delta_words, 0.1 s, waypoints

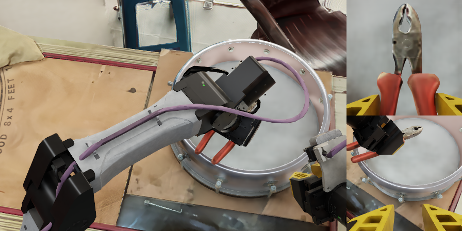R 208 662 252, -29 66 69, 92 0 39, 28. L 102 748 401, 26 89 37, 82 0 -58, 52. Camera 888, -2 87 49, 100 3 0

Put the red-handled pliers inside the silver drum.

R down 1 cw 1 close 1 L right 72 up 34 away 23 tipaway 9 cw 13 tipright 9 close 12
